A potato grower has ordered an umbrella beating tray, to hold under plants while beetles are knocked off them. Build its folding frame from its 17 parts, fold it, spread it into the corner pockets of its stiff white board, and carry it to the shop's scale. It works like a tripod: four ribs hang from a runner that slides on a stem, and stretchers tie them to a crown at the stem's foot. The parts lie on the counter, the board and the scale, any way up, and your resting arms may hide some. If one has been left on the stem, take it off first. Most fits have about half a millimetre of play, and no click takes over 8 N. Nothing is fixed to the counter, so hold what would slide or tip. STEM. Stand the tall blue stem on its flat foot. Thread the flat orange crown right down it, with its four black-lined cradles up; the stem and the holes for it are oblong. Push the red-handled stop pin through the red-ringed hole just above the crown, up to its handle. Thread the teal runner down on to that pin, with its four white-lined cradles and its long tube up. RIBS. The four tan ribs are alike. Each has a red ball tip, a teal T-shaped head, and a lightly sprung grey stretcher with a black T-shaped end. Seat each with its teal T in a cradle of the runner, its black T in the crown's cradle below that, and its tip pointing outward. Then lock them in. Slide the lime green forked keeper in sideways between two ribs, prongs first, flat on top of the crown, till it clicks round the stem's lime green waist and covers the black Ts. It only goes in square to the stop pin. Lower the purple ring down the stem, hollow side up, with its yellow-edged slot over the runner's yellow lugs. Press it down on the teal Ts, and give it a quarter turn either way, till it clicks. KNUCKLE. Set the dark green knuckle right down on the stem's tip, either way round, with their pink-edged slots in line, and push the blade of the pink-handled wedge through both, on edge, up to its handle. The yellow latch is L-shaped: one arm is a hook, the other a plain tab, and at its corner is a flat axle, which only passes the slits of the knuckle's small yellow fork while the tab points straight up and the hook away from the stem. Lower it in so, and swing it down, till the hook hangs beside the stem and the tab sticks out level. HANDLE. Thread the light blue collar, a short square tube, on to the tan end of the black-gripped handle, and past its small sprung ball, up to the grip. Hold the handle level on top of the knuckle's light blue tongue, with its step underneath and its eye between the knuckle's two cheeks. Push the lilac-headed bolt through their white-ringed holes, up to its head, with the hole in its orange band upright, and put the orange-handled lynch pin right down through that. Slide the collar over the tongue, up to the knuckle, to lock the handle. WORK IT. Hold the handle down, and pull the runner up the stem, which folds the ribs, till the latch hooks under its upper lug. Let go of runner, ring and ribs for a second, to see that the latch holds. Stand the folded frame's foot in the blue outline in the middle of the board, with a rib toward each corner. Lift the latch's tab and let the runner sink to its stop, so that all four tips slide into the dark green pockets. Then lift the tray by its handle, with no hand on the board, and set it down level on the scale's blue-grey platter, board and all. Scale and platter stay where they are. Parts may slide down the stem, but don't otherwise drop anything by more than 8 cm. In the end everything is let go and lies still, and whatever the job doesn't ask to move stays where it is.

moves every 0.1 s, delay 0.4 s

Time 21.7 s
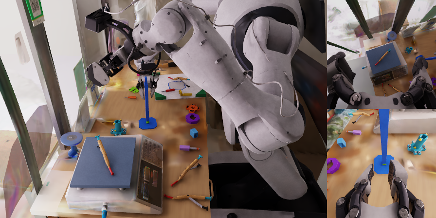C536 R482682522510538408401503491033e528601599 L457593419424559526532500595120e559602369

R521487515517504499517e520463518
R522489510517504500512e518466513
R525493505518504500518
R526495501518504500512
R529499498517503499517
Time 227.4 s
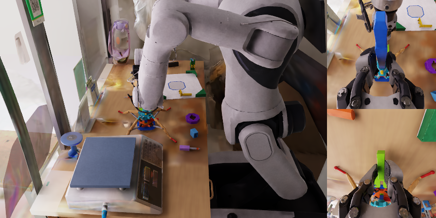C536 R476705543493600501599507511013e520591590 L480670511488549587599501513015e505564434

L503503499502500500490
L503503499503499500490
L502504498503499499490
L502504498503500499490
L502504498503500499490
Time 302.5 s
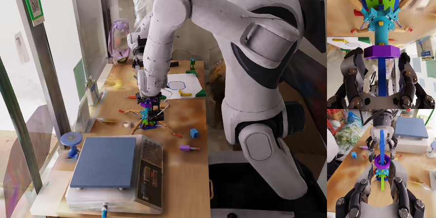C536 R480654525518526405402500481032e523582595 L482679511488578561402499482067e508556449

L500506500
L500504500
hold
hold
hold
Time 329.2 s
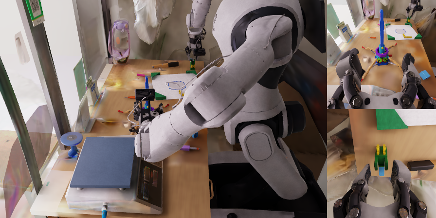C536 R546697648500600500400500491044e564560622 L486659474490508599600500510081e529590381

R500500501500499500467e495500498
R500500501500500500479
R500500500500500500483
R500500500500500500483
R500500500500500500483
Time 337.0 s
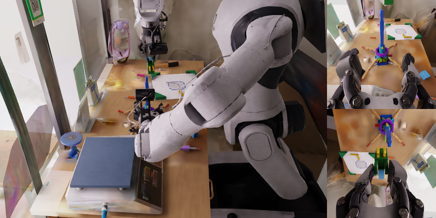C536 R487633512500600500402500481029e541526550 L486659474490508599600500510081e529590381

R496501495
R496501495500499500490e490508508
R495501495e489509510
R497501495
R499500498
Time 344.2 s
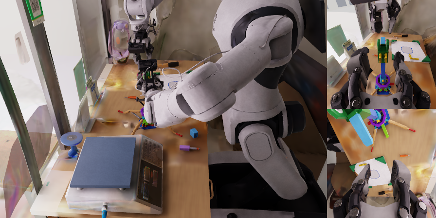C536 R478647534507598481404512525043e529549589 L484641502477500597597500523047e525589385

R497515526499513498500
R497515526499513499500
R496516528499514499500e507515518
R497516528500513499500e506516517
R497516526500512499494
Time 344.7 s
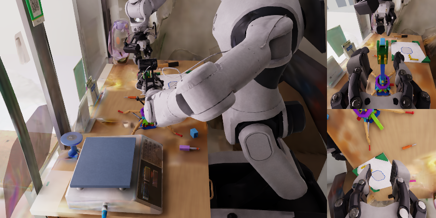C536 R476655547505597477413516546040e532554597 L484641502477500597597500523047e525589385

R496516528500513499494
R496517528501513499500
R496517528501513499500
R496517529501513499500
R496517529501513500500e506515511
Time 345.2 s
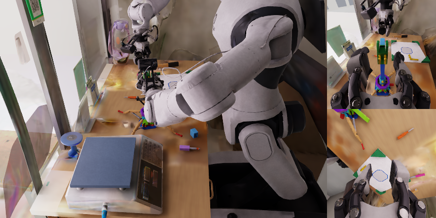C536 R474662561501597476426517565037e535560604 L484641502478500597597500522047e525589385

R496517529502513500500e506516511
R496518530502513500500
R496517529502513500500
R496517530503513500500
R496518531503513500500
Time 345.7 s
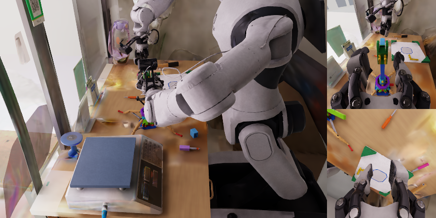C536 R472671576496598479443515581035e537566609 L484641502478500597597500522047e525589385

R496518530503512500500
R496519531503512500500
R496519531503513500500e501517504
R497518531504513500500e501518504
R496518530504512500500
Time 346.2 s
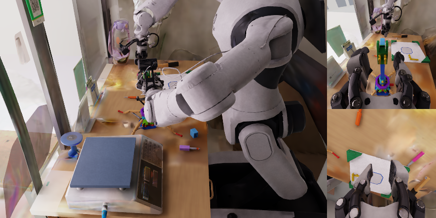C536 R469679592491599485463510592035e538571611 L484641502478500597597500522047e525589385

R495518529504512500500
R495516527504511501500
R497510516503507501500
R498508513502506500500
R497508512502506500500
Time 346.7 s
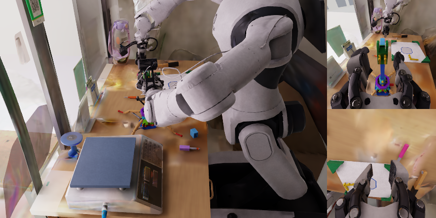C536 R467688608489599495484504599035e538578612 L484641502478500597597500522047e525589385

R497508513503505501500
R497507509502504501500
R498505508501503500500
R498504506501503500500
R499504504
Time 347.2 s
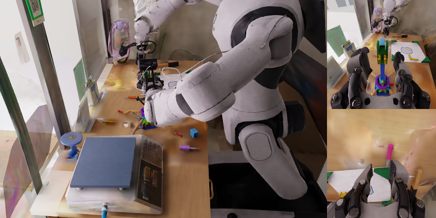C536 R465693617488599502498498600035e536583611 L484641502478500597597500522047e525589385

R499503504501502501500e502506501
R498503504501503501500
R499503504
R499503503
hold
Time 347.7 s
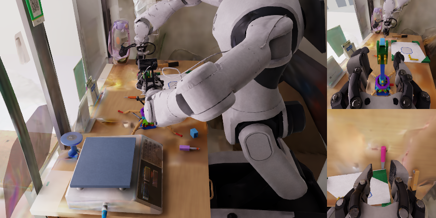C536 R465696622488599505503495600035e535585610 L484641502478500597597500522047e525589385

R500500498
R500500498
hold
hold
hold
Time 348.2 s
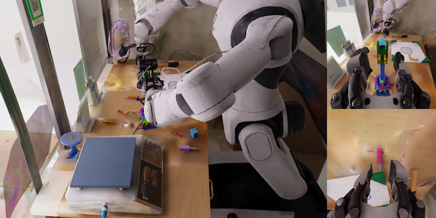C536 R464697624487599506505494600035e535587610 L484641502478500597597500522047e525589385

R498509500
R497517500
R499520499
R500513500
R499511500
R498510500
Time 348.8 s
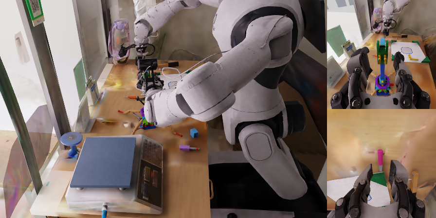C536 R464699623487599506505495600035e534588609 L484641502478500597597500522047e525589385

R500510499
R500508500
R500507500
R499507500
R500507500
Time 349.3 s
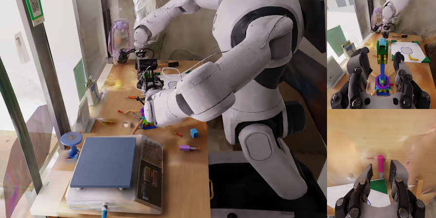C536 R463705623487599506505495600035e532593606 L484641502478500597597500522047e525589385

R500507500
R500505500
R500503499500501501465
R500501499500501501465
R501500499500500500479
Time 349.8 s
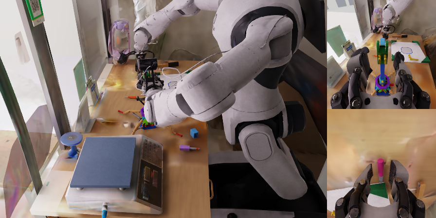C536 R463708623487599506505495600035e531596604 L484641502478500597597500522047e525589385

R499500500500500500488
R500500501500500500488
R500500500500500500488
hold
hold
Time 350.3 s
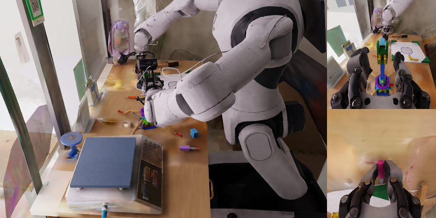C536 R463709623487599506506495600012e531597604 L484641502478500597597500522047e525589385

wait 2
R500495500
R500489500
R500476501
R501468501
R499477501
R499492500
hold
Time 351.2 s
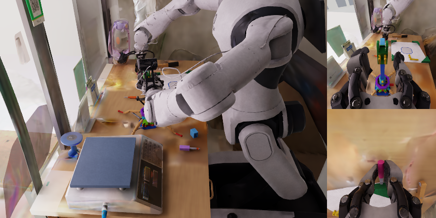C536 R463706623487599506506495600012e532595605 L484641502478500597597500522047e525589385

hold
R501500502
R501500502
hold
hold
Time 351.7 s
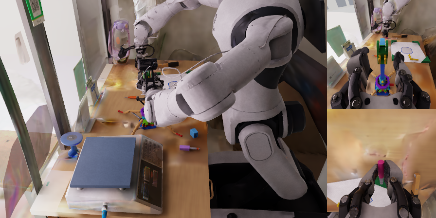C536 R463699623486599506506495600012e534589609 L484641502478500597597500522047e525589385

hold
R500496500501496503490
R500492499502493506490
R500488495503489510490
R499487491504486512490
R501489485503486512490
R501490482502485512490
R503493478501484512490
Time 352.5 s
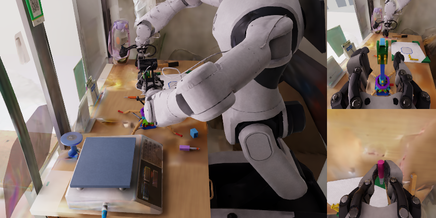C536 R463697623480598508498492600012e537586611 L484641502478500597597500522047e525589385

R504494475500485511490
R505496471500485510490
R504495469500484511490e519505510
R507496466499483510490e519507510
R508497463498483509490
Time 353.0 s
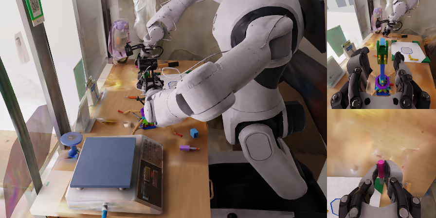C536 R463692615457590504474483595012e547581619 L484641502478500597597500522047e525589385

R506499476499490505490
R508498478499491504490
R507495471499487506490
R507496475499489504490
R508495475499490505490
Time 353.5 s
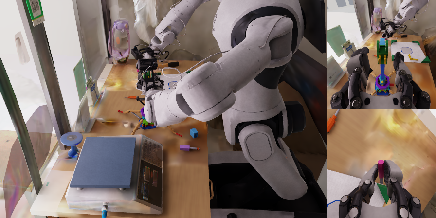C536 R466690599442581489451476584012e555582623 L484641502478500597597500522047e525589385

R509492470499487507490
R509495473499489505490e509505503
R509493475499489505490e510506504
R512491470499487506490
R511492472499489505490
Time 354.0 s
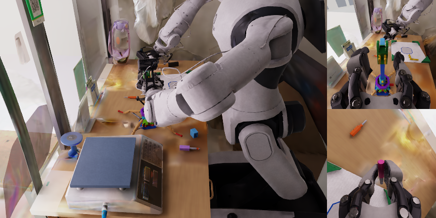C536 R469687586438575477438471573012e558582624 L484641502478500597597500522047e525589385

R511490473499490505490
R512486471499488507490
R511488474498489506490
R511487475498490507490
R514485473498488508490e513505504
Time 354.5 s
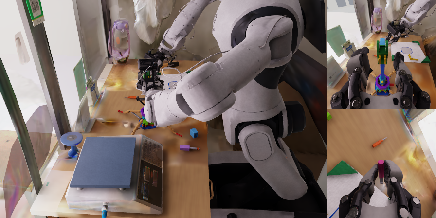C536 R474683572437569463427465559012e562583625 L484641502478500597597500522047e525589385

R513486475498490506490e512506503
R514483474497490508490
R518479467496486511490
R520478466496485512490
R519477469495486513490
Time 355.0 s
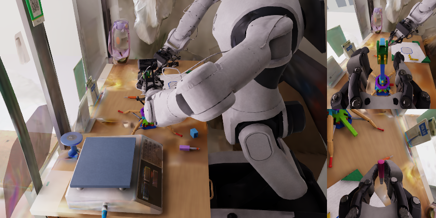C536 R480676559438559449422456543012e566584627 L484641502478500597597500522047e525589385

R518477472494487513490
R518479474495487512490
R517482475495487512490
R515483476494487513490
R514486479494487513490e490505498
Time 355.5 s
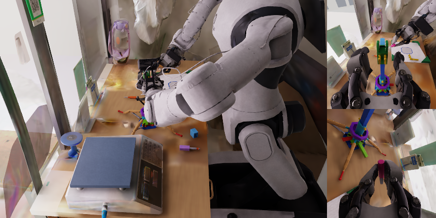C536 R489665543442542430424441528012e569585627 L484641502478500597597500522047e525589385

R513487481495487513490e488506497
R511490483495488513490
R510491483495487513490
R509494484496487513490
R507494485497487514490
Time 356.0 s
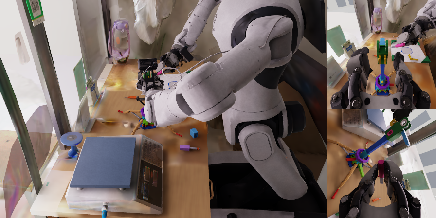C536 R497654531453520414436425518012e566587627 L484641502478500597597500522047e525589385

R507496486497486514490
R505497487497486513490
R504500487498486513490
R504500487499487514490
R503501488499487514490e483511488
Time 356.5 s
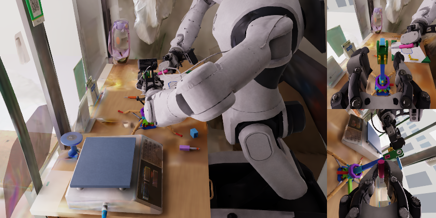C536 R502649522471503404454412511012e556589623 L484641502478500597597500522047e525589385

R503502489499486514490e484513488
R500502494500492508490
R500502494500493507490
R501502493500491508490
R500502492500491508490
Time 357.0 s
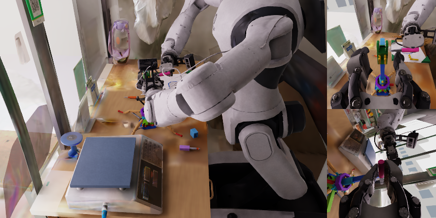C536 R505648516496495400476403505012e545592617 L484641502478500597597500522047e525589385

R500503494500492508490e494510493
R500504494501492508490e496511494
R499503494501493507490
R499502495500494506490
R500501497500497503490
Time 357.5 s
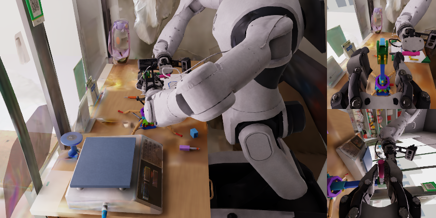C536 R505649513512496401490401503012e539595612 L484641502478500597597500522047e525589385

hold
hold
hold
hold
L499500508
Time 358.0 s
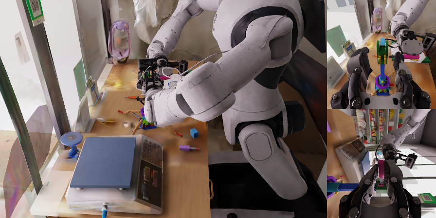C536 R505650511522499402500400501012e537597609 L484641502478500597597500522047e525589386

L498500514500501501500
L498500514
L497501511
L497501510
L498500508
L498500507
L498500507
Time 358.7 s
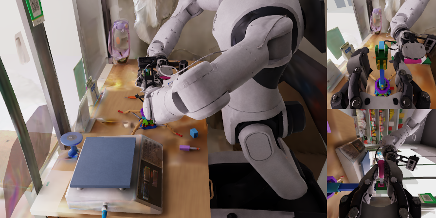C536 R505650511522499402500400501012e537597609 L484641506478499598598501522047e522590388

L498500507
L498500506
L499500504500500500465
L499500501500500500465
L499501500500500500478
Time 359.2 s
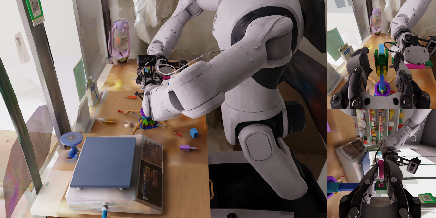C536 R505650511522499402500400501012e536597609 L483641510479499598598501521047e520591391

L499501500500500500483
L499501500499500500483
L499501500499500500483
hold
L500502500
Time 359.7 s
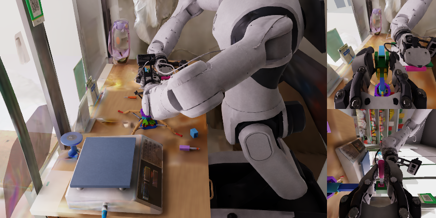C536 R505650511522499402500400501012e536597609 L482641512479499598598501521029e520591392

hold
hold
hold
hold
R500500501499500500490
R501501501498501499490
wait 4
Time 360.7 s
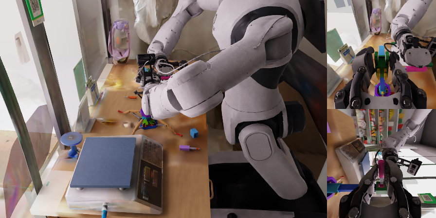C536 R505650511522498402499400502012e537598609 L482641512479500598598501521029e519591392

R498500501
R497500501502500500490
R496500500
R495499499
R495500498e502508499
R494500498e502509500
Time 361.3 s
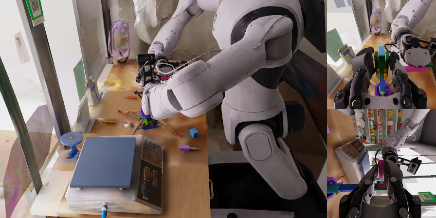C536 R505651511521497402499400502012e537598609 L482641512479500598598501521029e519591392

R497500500
hold
hold
hold
R496501499
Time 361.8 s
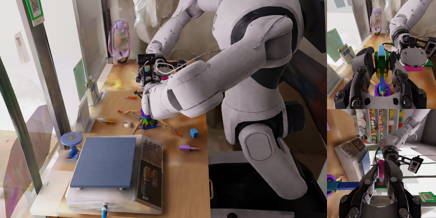C536 R503650511521499402499400501012e537600609 L482641512479500598598501521029e519591392

R492501498
R489500497
R489500497
R493500498
R494500499
R494500499e500507498
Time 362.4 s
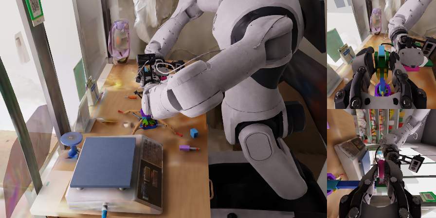C536 R501651510521499402499400501012e536600608 L482641512479500598598501521029e519591392

R492500498e500508498
R493499498
R493500498
R493500498
R494500499
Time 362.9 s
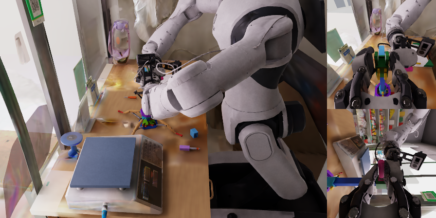C536 R497651510522499402499400501012e535602606 L482641512479500598598501521029e519591392

R497500499
hold
hold
hold
R499500500500500500519
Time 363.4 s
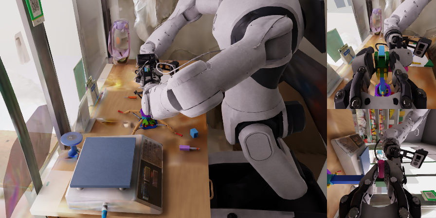C536 R494651509521499402499400501012e534603605 L482641512479500598598501521029e519591392

R499500500500500500519
R500500500500500500515
hold
hold
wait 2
R499500507 L501501500500500500516
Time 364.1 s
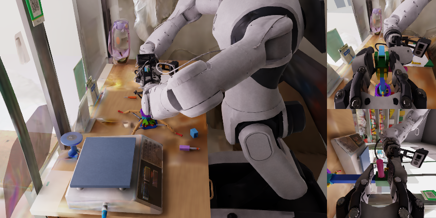C536 R494651509521499402499400501030e534603605 L482641512479500598598501521029e519591392

R497500515 L501501500500500500516
R493500523 L502500494500500500512
R493501525 L503496490
R493501523 L502496489
R495501513 L502496495
R497500505 L502495493
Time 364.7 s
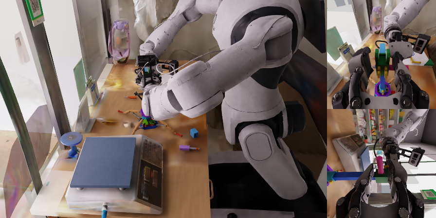C536 R494650513522499402499400501030e534603605 L482642511478501598598501522042e520591391

L503495490
L502496489
L503496492
L502496493
L502496494
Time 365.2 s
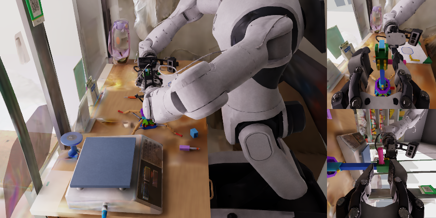C536 R492651520522499402499400501030e536603607 L483642507478501598598501522043e522590389

L501496495
L502495495
L502495495
L501496497
L501496499
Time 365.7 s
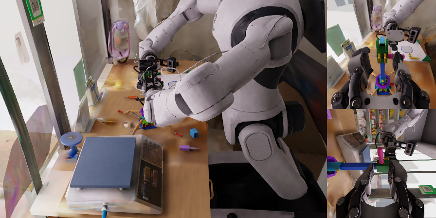C536 R492651520521499402499400501030e536603607 L484643502478501598598501522043e524589386

L500496500
L500496501
L500496501
L500496501
L500496501
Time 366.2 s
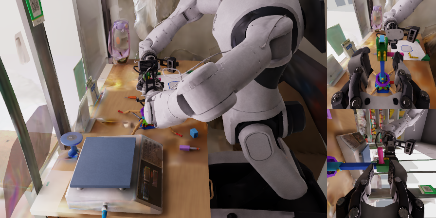C536 R492651520521499402499400501030e536603607 L485642501478501598598501522043e525589385

L500497501
hold
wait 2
R502499502504498500500 L498493497498501503500
R504498504509496500500 L495486494495503506500
R506497507514495500500 L491478491491504509500
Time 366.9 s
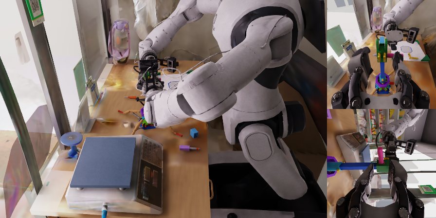C536 R492651520521499402499400501030e536602607 L485642501479500598598501521043e526588384

R508497509516495501500 L489473489489505511500
R509497512517496502500 L488469488489505513495
R511498514518496501500 L488470489489504513495
R513500516518496502500 L488471489489503513492
R513501516517497503500 L489471489488503513495
R514502518517497502500 L489471490488503513492
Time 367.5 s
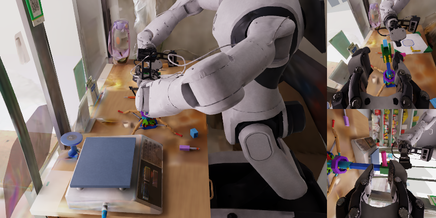C536 R495651524528519406499402480030e537594610 L482633497485511598598516513042e529580381

R515504519518497502500 L489471490489503513494
R516506520518498503500 L488472490489502513495
R517507521518499504500 L488472490488501513500
R518509522518499504500 L493482494493501508500
R519511522517499504500 L498492498
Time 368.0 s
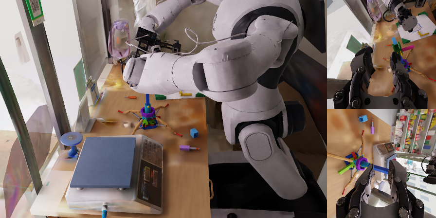C536 R502653533533549419503414449030e543583616 L476620491487529595592539500032e534570377

R520514523517499504500
R520516524517499504500
R512509513510499502500
R511511512509500502500e510504505
R515519520513500503500e513506506
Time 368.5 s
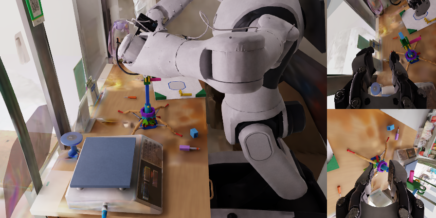C536 R511658544531575441509436424030e552577621 L473611488484539591586551493029e537566376

R515516515510500502500
R514519514510500501500
R514524517512500502500
R516525517511500502500
R515527514510500501500
